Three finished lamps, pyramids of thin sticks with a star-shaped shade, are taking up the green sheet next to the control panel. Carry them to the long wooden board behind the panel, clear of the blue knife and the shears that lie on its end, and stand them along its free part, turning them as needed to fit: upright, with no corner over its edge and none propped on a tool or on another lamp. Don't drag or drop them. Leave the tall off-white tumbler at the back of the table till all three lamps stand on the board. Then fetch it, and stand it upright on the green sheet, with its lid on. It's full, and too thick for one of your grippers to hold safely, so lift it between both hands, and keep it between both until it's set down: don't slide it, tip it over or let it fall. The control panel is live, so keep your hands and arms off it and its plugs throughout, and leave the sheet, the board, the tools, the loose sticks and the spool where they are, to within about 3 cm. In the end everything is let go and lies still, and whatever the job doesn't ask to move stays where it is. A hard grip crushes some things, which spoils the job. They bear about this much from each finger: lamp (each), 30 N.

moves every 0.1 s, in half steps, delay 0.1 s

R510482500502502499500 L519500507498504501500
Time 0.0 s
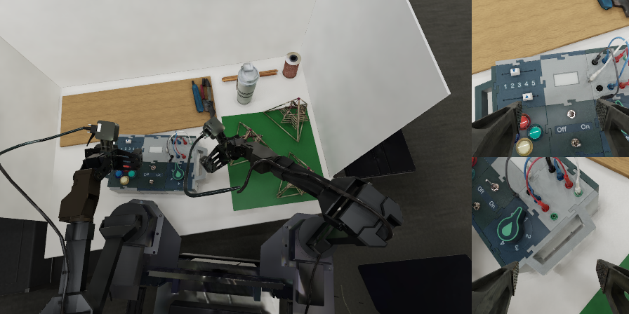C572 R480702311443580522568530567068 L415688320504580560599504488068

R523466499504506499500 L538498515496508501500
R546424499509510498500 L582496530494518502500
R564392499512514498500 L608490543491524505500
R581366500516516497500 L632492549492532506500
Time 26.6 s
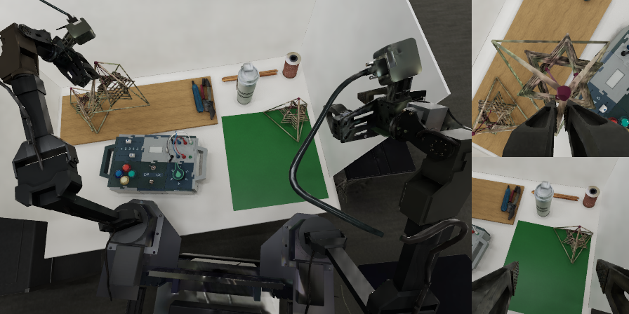C572 R552611308477569569595501531068 L390667371526594522563501422005

L424654534495498494500
L457674523495498494500
L484684508494498492500
L497682500492496494500
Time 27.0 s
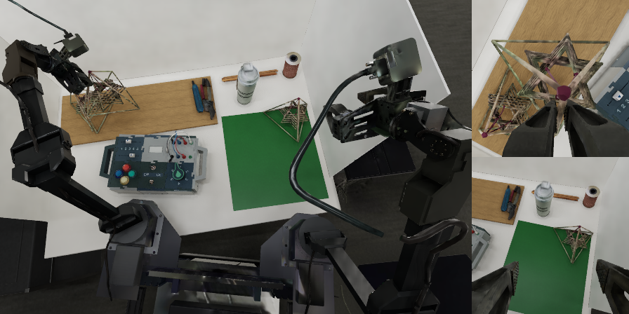C572 R552611308477569569595501531068 L381691375526594523563502422005

L501660494492496494500
L504640492492496494500
L505610491491496492500
L507588489494496492500
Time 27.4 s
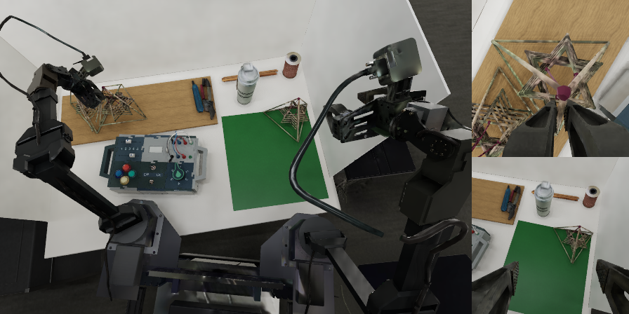C572 R552611308477569569595501531068 L381707376525594523563502423005

L507570489494498492500
L507562489492498494500
L507550486491498492500
L507542486492498494500
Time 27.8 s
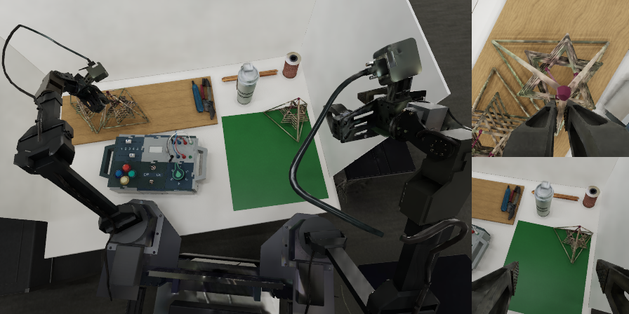C572 R552611308477569569595501531068 L381712376525594524563503422005

L508534488492496494500
L508534485492496494500
L507534486491496492500
L507532486492496494500
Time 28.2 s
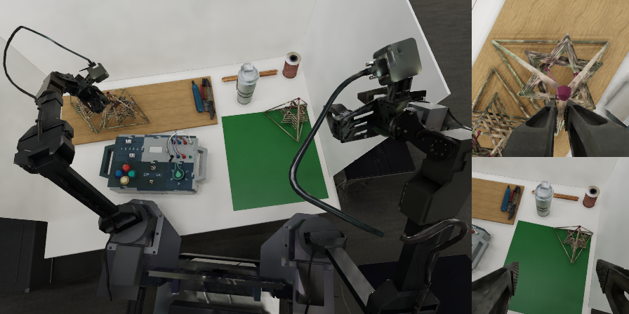C572 R552611308477569569595501531068 L381714376526594523563502423005

L507526489493498495500
L501514492
L500508497
L500504497
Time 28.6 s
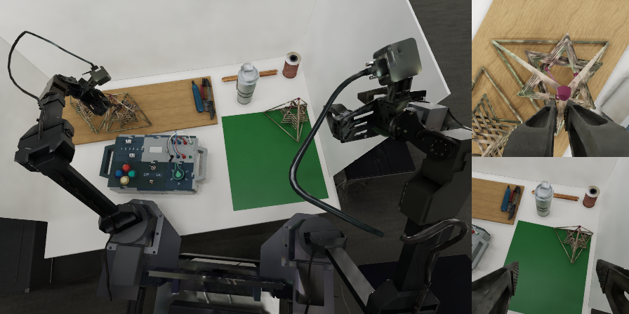C572 R552611308477569569595501531068 L382717375527594521564499423005

L499504498
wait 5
L500502500499500498523
L499504498499500498523
L498498501500500500515
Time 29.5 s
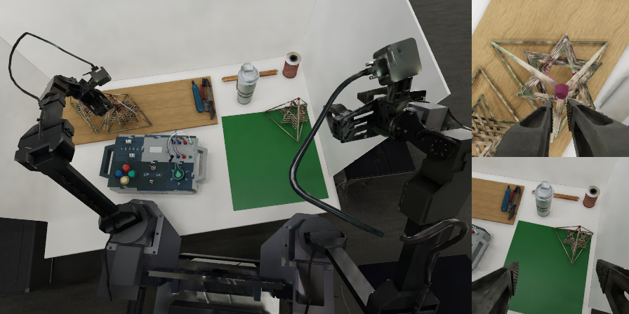C572 R552611308477569569595501531068 L382718374528594520564497423025

L500494503
L500492503
L503494503
L500492503
L496476498503500500505
L491458495503500500505
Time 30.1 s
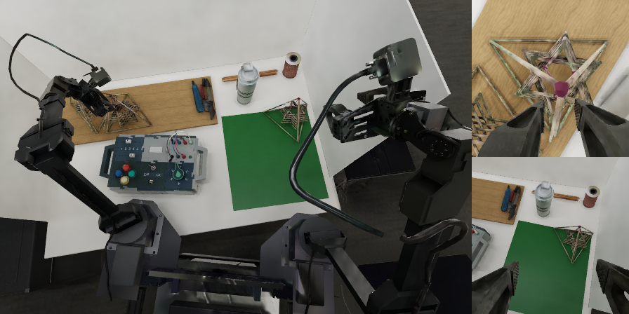C572 R552611308477569569595501531068 L382718374529594519564496423028

L480418488504500502514
L470386483504500502511
L511372478507504502517
L557374478510508500512
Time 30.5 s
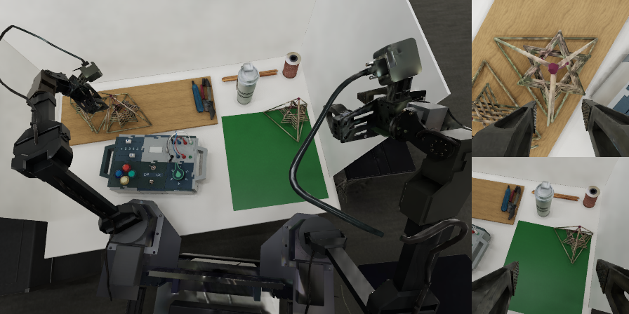C572 R552611308477569569595501531068 L381700370529593521564498423049

L618414488513514497509
L661458496513518494500
L680488501513518494500
L682494500513518494500
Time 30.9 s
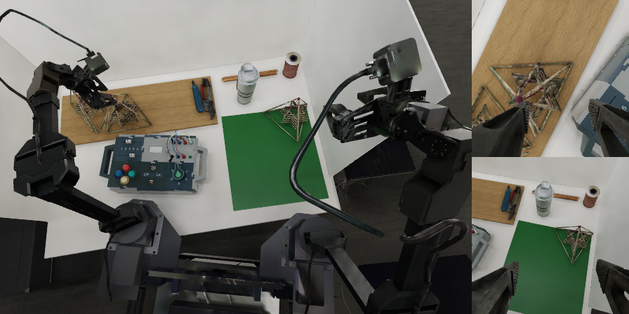C572 R552611308477569569595501531068 L402691370532591525557502418054

L678496498513518494500
L676496497513518494500
L676496499515516493506
L678498498515516493506
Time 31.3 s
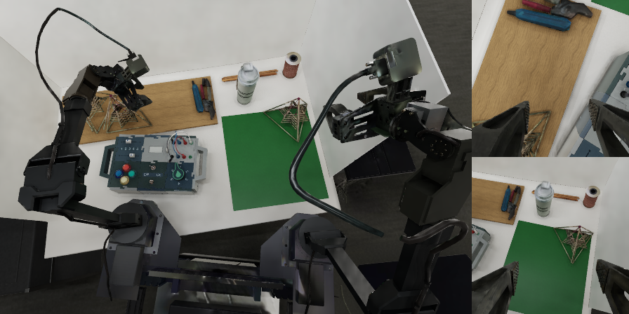C572 R552611308477569569595501531068 L437690370538587529548508413058

L675498498513516494505
L675498498513518494500
L675500498513518494500
L676498502515516496500
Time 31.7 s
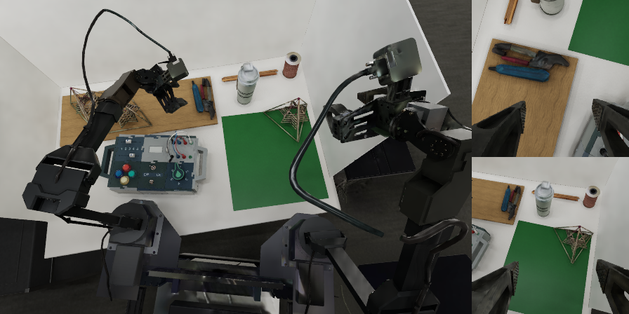C572 R552611308477569569595501531068 L464689370544584532541513410061

L676498505515516496500
L678498505515518496500
L677500507516518494505
L677502507516518494505
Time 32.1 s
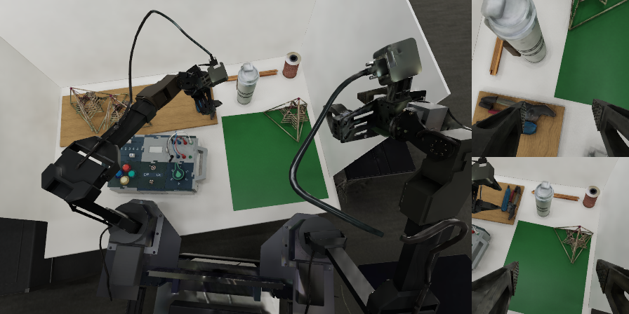C572 R552611308477569569595501531068 L497688370550580534532520407064

L677514507516516494500
L677524507515516496500
L661538506515514496500
L649544507512514495500
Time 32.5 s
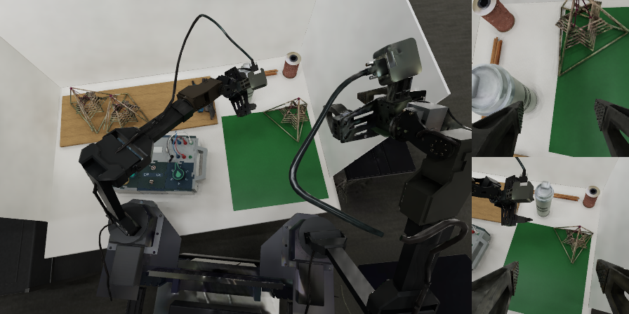C572 R552611308477569569595501531068 L526694371554577535524525406065

L620542510512510495500
L600538508509508495500
L573522507507506496500
L555512504507504496500
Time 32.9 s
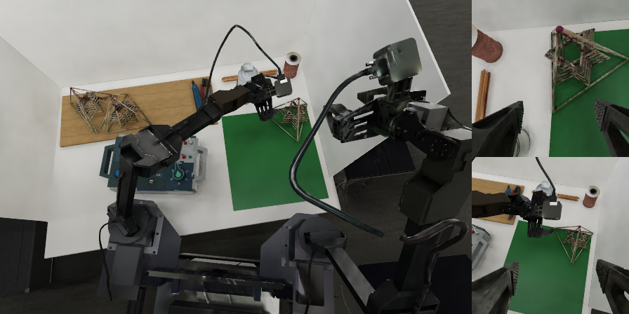C572 R552611308477569569595501531068 L540701372556575535520528406065

L533502502506502498500
L521494501
L513490500
L513488500
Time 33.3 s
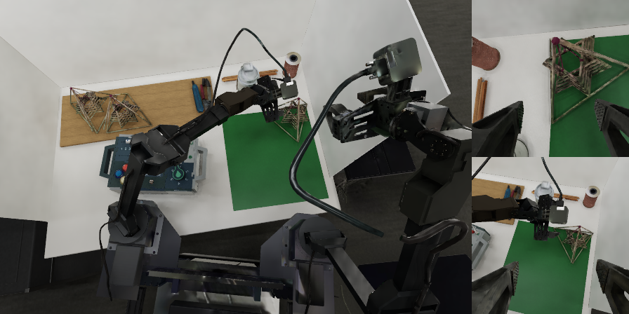C572 R552611308477569569595501531068 L543703373557575535520529406065

L512490498
L512490498
L509494498
L506496498
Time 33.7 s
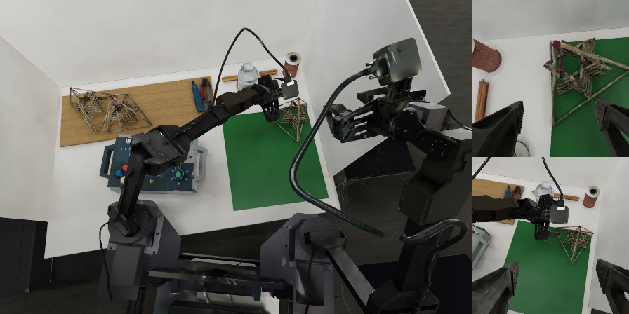C572 R552611308477569569595501531068 L544702373557574536520530407065

L503496500
hold
hold
hold
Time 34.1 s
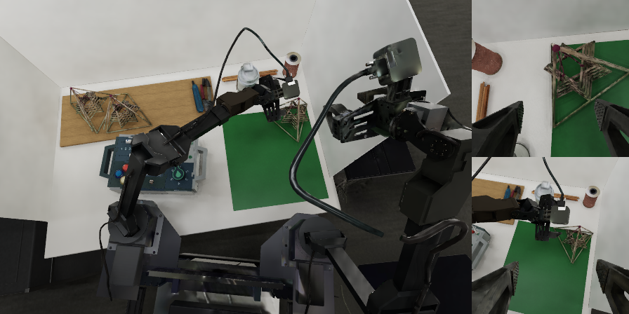C572 R552611308477569569595501531068 L544701373558573536520530407065

hold
L511514507500498500495
L524528514500496500495
L542550525502494499487
L554562531503494500487
L551560530503498500487
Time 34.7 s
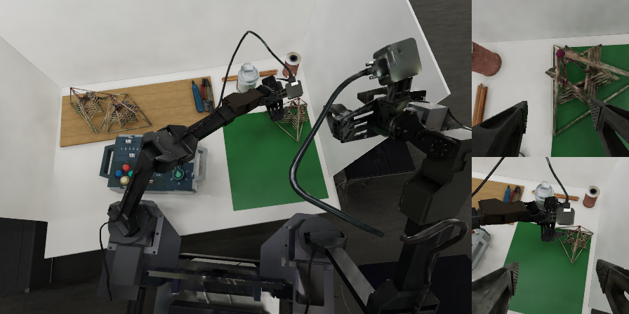C572 R552611308477569569595501531068 L550709377557573538524530408051

L543550527503500500487
L529534520503500500487
L521522516500500500491
L512510508500500500487
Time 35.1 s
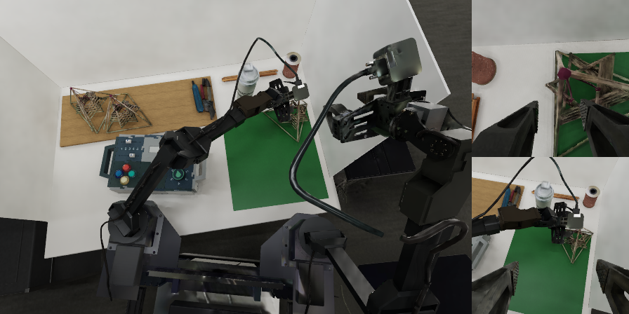C572 R552611308477569569595501531068 L556717381556573539524531408035

L507500502500500500487
L503494500500500500487
L500494500500500500487
L502496499500502500488
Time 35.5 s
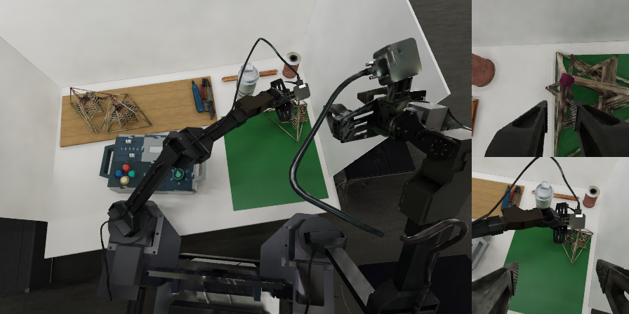C572 R552611308477569569595501531068 L557717382556573539524531408016

L502496499500502500491
L500496497500500500493
L498498501500500500495
hold
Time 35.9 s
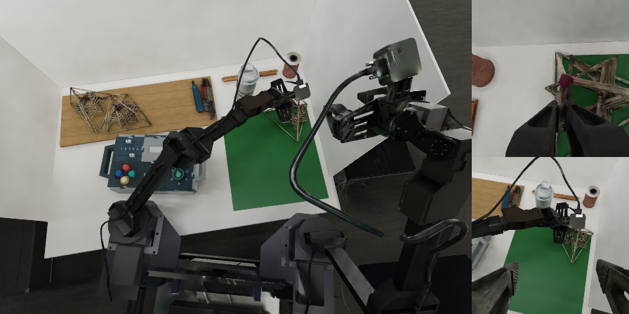C572 R552611308477569569595501531068 L557717382556573539524531408002

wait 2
L500482500502500499504
L497468500
L496444495
L492422494
L484404487
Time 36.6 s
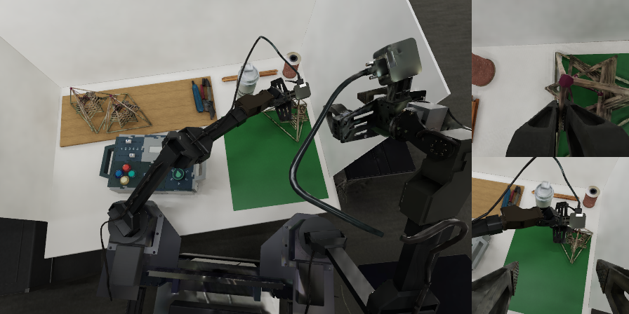C572 R552611308477569569595501531068 L556713381556573539523531408002

L478398482
L478412479
L479426484
L485454489
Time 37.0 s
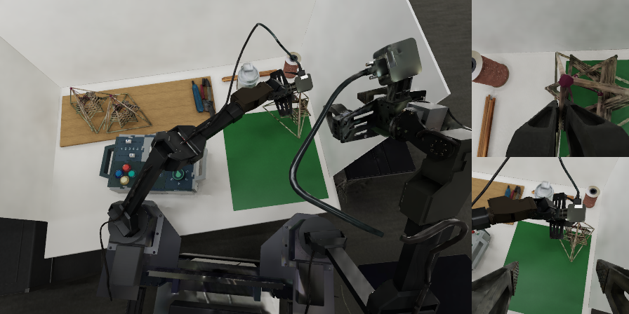C572 R552611308477569569595501531068 L553699379556573539523531408002

L492474491
L495486497
L499488496
L496488498
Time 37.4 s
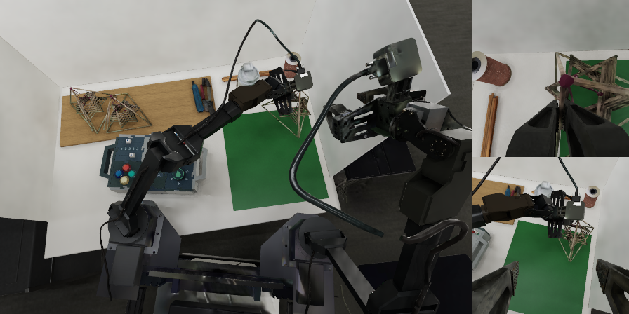C572 R552611308477569569595501531068 L552697378556573539524531408002

L497490497
L499490496
L499492498
L500496500
hold
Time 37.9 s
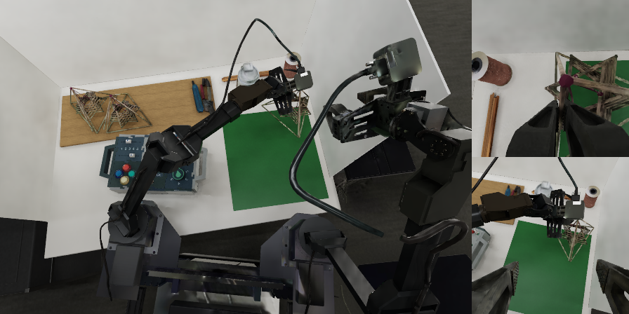C572 R552611308477569569595501531068 L552696378556573539524531408002

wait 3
L486486496
L474470488
L448438475
L426416470
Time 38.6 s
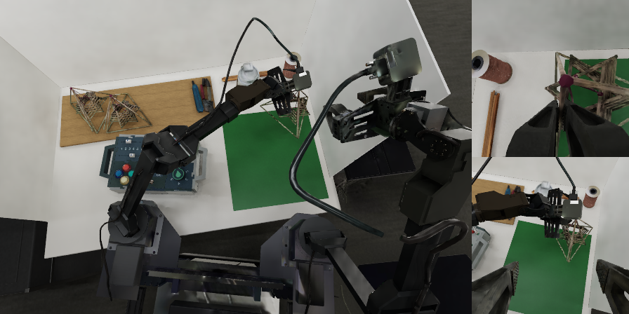C572 R552611308477569569595501531068 L549691374556573539524531408002

L405398464
L391392463
L378398469
L372408471
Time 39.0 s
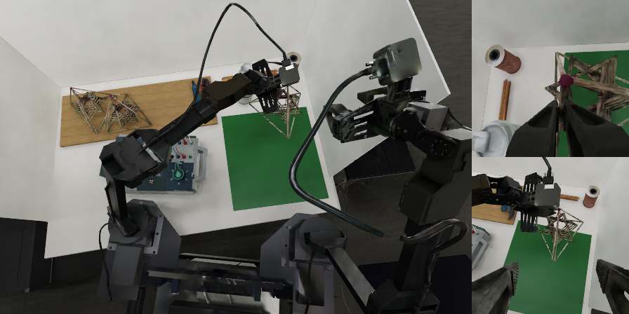C572 R552611308477569569595501531068 L532670367558571540524532408002

L359430493497500503500
L348450511
L342480538
L342502553
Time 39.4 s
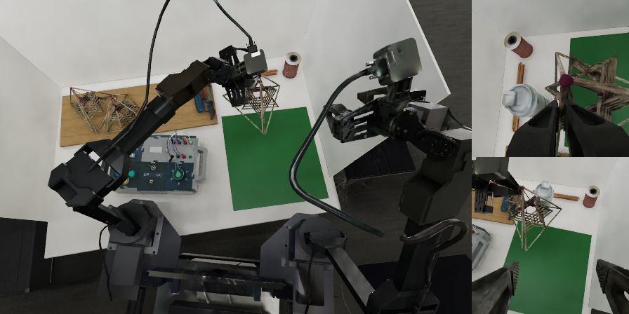C572 R552611308477569569595501531068 L504656367558571540522534408002

L342520563494498502500
L345526567494500502500
L346526568493500501500
L347526567492500499500
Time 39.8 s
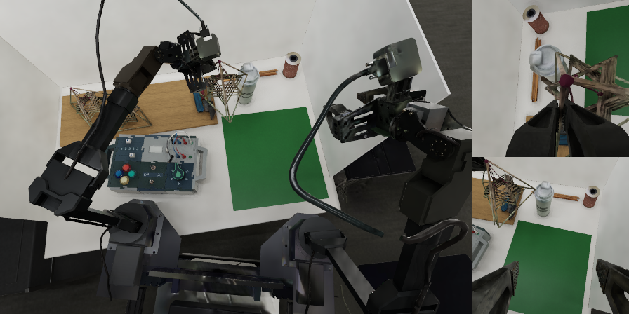C572 R552611308477569569595501531068 L480656377557571540521535409002

L347528570492500499500
L348528574493500498500
L347526575493500498500
L347526575493500498500
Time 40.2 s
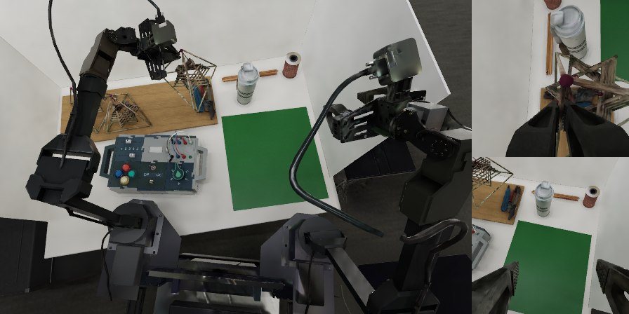C572 R552611308477569569595501531068 L453657387557572540521534408002

L348538574495500497500
L350550573495500497500
L366586564495500497500
L383618556495500497500
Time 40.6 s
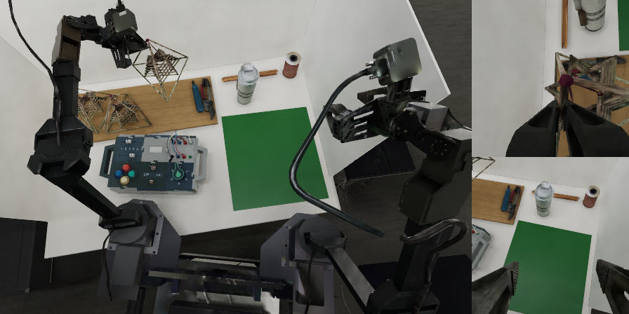C572 R552611308477569569595501531068 L428663398557572539521534408002

L423650538495500497500
L454668526
L479678512493500495500
L493680504493500495500
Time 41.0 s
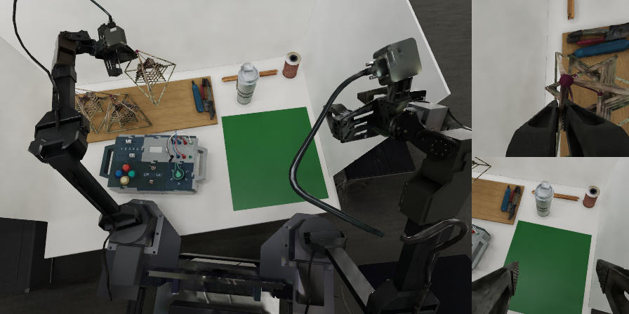C572 R552611308477569569595501531068 L418689403557572539520534408002

L496656498493498495500
L497636497493498495500
L497604497493498495500
L498582494493498495500
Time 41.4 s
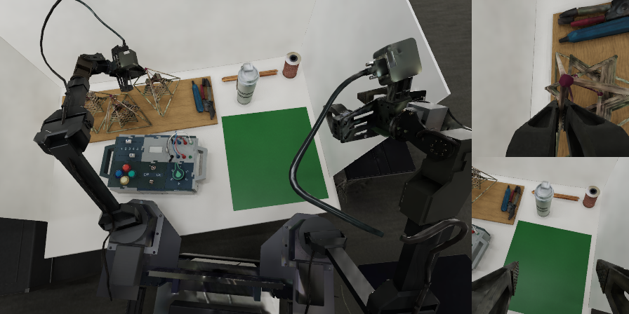C572 R552611308477569569595501531068 L417706403557572540520534408002

L499564496493498495500
L498558494493500495500
L501544494493500495500
L499534493493500495500
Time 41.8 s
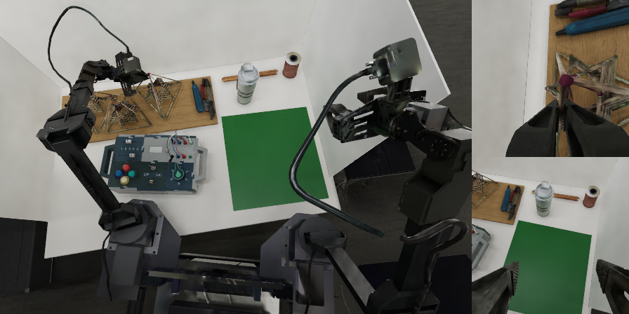C572 R552611308477569569595501531068 L417711404557572540521534408002

L498528494493500495500
L499530493493500495500
L499530493495500497500
L499528493495500497500
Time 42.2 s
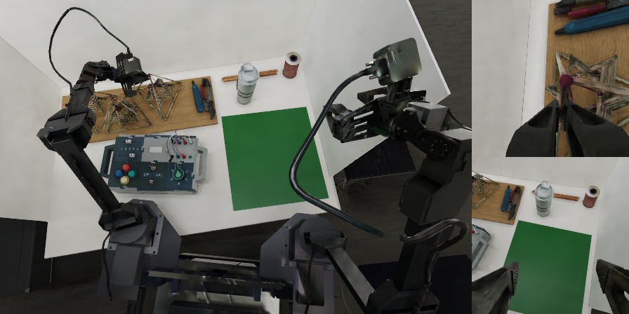C572 R552611308477569569595501531068 L418713403557572539521533408002

L498520494
L497514497
L496508498
L499504498
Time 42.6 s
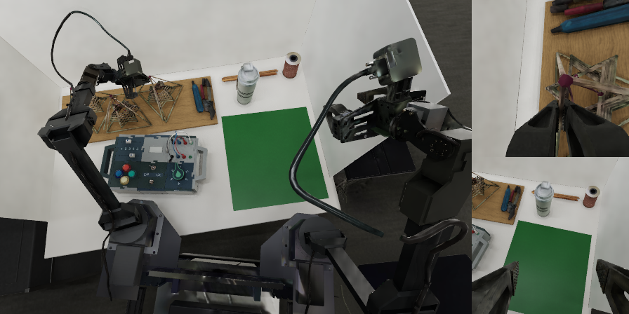C572 R552611308477569569595501531068 L417715403558572538522532408002

L499504498
L497504500
hold
L499506498
L499504498
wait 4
L500502500499500498526
L499502498500500500526
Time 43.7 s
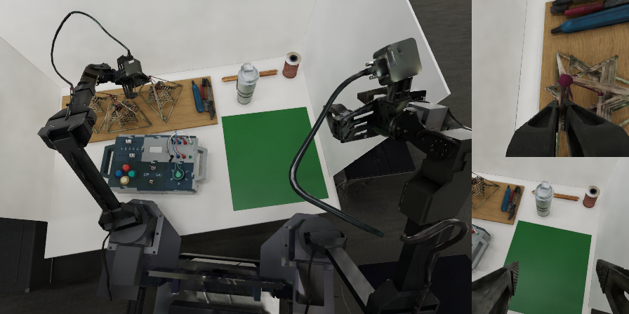C572 R552611308477569569595501531068 L417716402558572537521531407010

L498496501502500499518
L503488503
L504488505
L504488505
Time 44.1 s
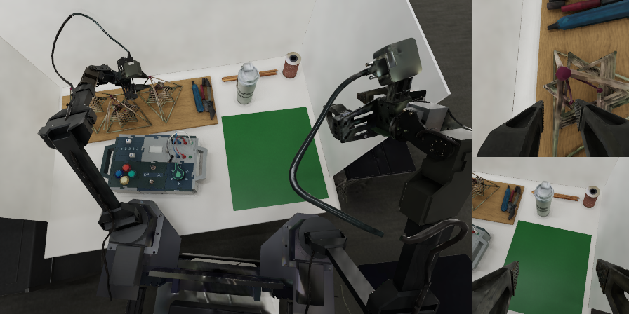C572 R552611308477569569595501531068 L417716402558572537521531407027

L503492503
R496514511500496500500 L491478495
R494526524503494500500 L481466487
R487558550501488502500 L459436472
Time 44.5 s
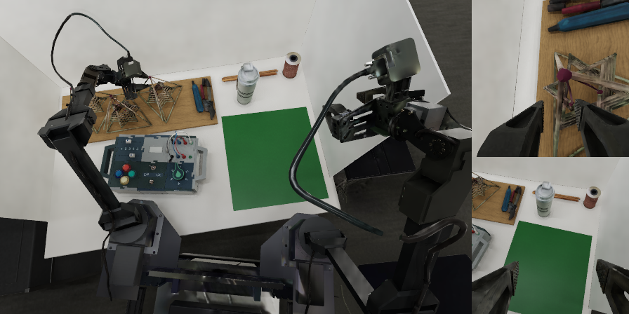C572 R551612310476568569595501533068 L416714402559572537521531407027

R479580572501482502500 L441414463
R473602590500476503500 L455394455497496500500
R469614601500474503500 L476384452495494497500
R468618605501472504500 L550408463491496492494
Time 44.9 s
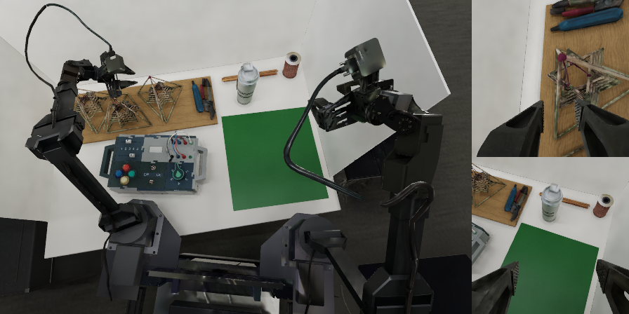C572 R547631327465568564588500548068 L409695394559571538524529408027

R466620606502472506500 L607438476487494487494
R466620603502474506500 L648464487484494487487
R466618603501474504500 L661470491486496486487
R466614603502474506500 L656480498486496486489
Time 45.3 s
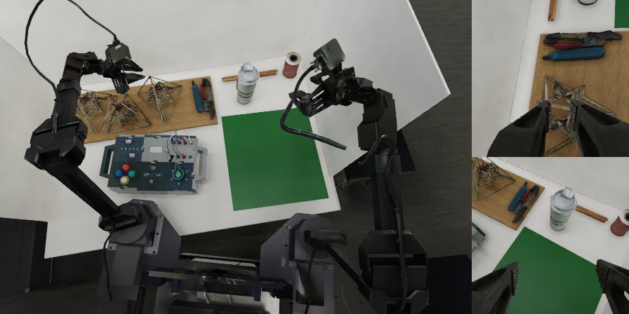C572 R543650344454567559579500561068 L428689392562570534530520406012

R466614603502474506500 L650490503486494486494
R467616601501474507500 L650512508487494487494
R467612601502472506500 L648526515490494488495
R471608600504474505500 L644550523488494489500
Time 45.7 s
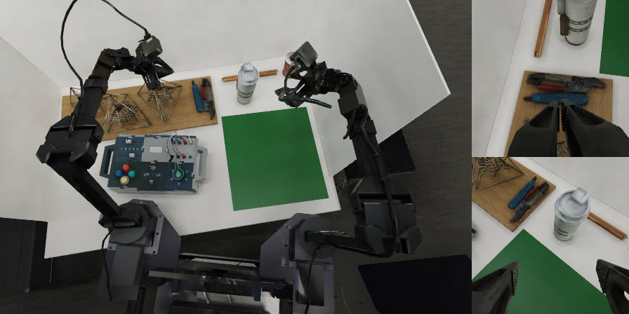C572 R538674362443567548566502575068 L454688393567567532534510407000

R474606597505474506500 L638564531490494491500
R475602589505476506500 L632564536491494492500
R478594580505478506500 L627562537492496491504
R481574562507482505500 L609552531494496492500
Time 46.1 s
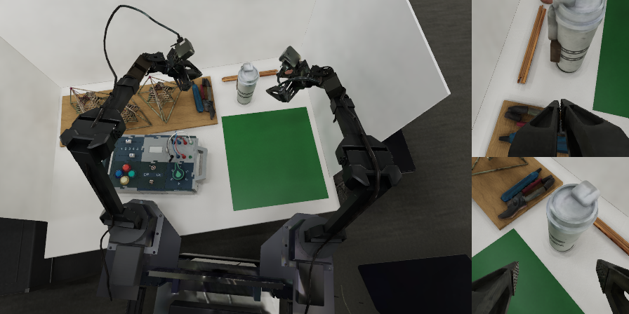C572 R535699379435566538553503585068 L478701399570566529538501408000

R484560550505484503500 L595544527495496494500
R489532537505490503500 L568530522496496495500
R490512526505492503500 L548520517
R494490518507496502500 L527510511
